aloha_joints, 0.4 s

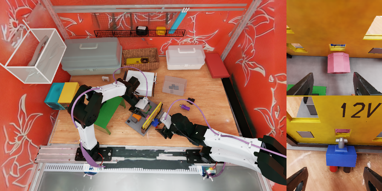R joints 56 57 17 0 -2 0, 154 -63 59, 39 65 -65, 85 -53 -3, 69. L joints -32 109 70 -49 48 90, 224 19 65, -38 -64 -66, -85 53 -3, 47. Camera -117 12 845, 51 3 -86, 2 -100 -2
[-0.563, 1.910, 1.222, -0.854, 0.839, 1.575, 0.50, 0.970, 1.001, 0.295, -0.004, -0.043, -0.002, 0.74]

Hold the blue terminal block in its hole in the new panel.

[-0.569, 1.931, 1.232, -0.875, 0.855, 1.564, 0.50, 0.987, 0.995, 0.299, 0.071, 0.032, 0.022, 0.75]
